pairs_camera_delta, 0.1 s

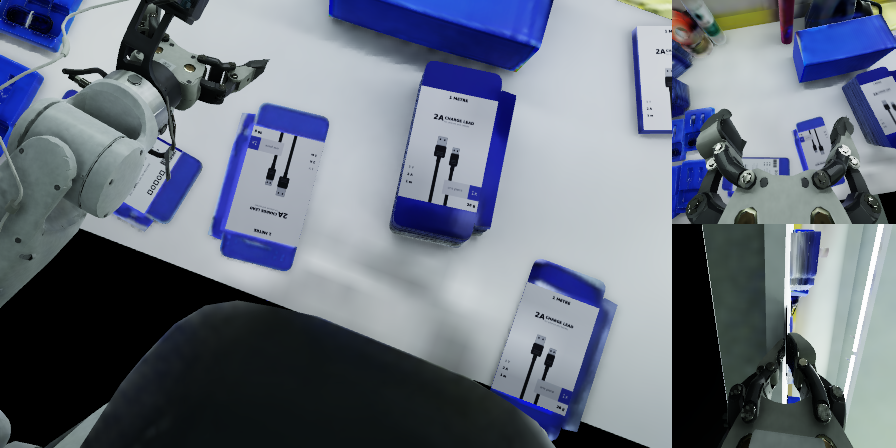R 241 268 1002, -15 -96 22, -1 -22 -98, 2. L -137 -212 855, 40 -62 67, 87 49 -6, 120. Camera 1037, 0 -15 -99

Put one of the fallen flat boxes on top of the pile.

R: position x=-1 y=-18 z=-24 rotation rx=+0.3 ry=+0.0 rz=-0.9 grip=-2
